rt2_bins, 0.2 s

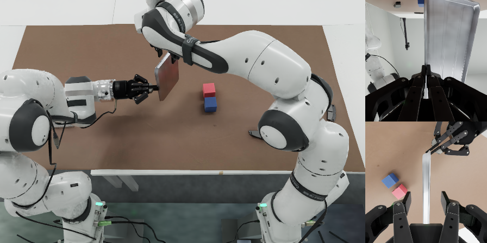R 482 48 301, -1 1 -100, 52 86 0, 56. L 421 98 189, 7 -100 1, 100 7 1, 5. Camera -154 -19 1092, 43 1 -90, 0 -100 -1

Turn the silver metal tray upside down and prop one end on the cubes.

0 128 128 129 128 128 128 92 128 128 128 128 128 128 255
